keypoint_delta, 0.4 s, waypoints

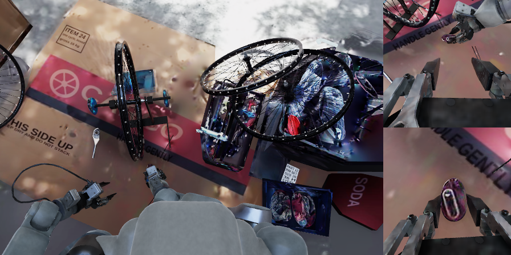R -185 1448 250, -30 79 54, 88 0 48, 41. L -318 1241 143, 51 77 38, 60 0 -80, 50. Camera 1461, 0 95 31, 100 0 0

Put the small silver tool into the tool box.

R526438500540503519468503479 L500500500503500496498500503
